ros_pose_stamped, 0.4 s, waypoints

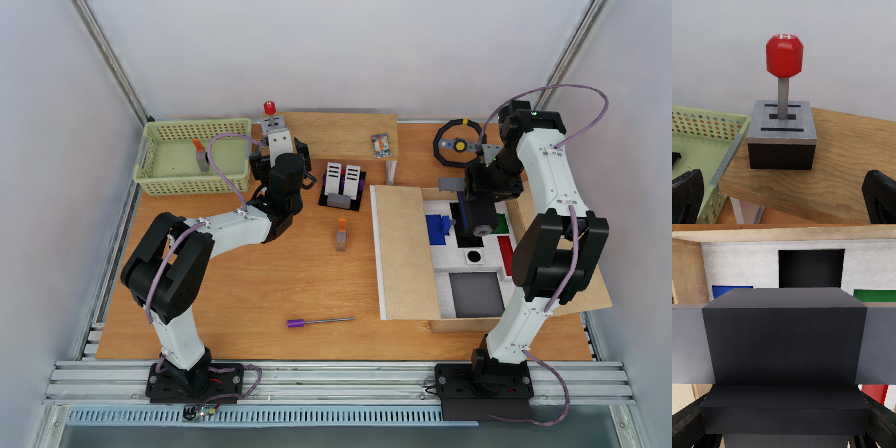R 361 -314 173, 6 12 -99, 1 -99 -12, 61. L 477 141 211, 96 21 -17, 22 -98 3, 83. Camera -167 3 961, 50 0 -86, 0 -100 0
right_pose: {position: {x: 0.3609, y: -0.3135, z: 0.1727}, orientation: {x: -0.998, y: -0.004, z: -0.033, w: 0.062}}
right_gripper: {position: 0.0605}
left_pose: {position: {x: 0.4769, y: 0.1414, z: 0.2109}, orientation: {x: -0.759, y: -0.093, z: -0.642, w: 0.061}}
left_gripper: {position: 0.0827}

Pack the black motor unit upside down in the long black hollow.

right_pose: {position: {x: 0.3598, y: -0.3136, z: 0.1724}, orientation: {x: -0.998, y: -0.005, z: -0.034, w: 0.061}}
right_gripper: {position: 0.0454}
left_pose: {position: {x: 0.4782, y: 0.1408, z: 0.1918}, orientation: {x: -0.777, y: -0.077, z: -0.622, w: 0.062}}
left_gripper: {position: 0.0838}
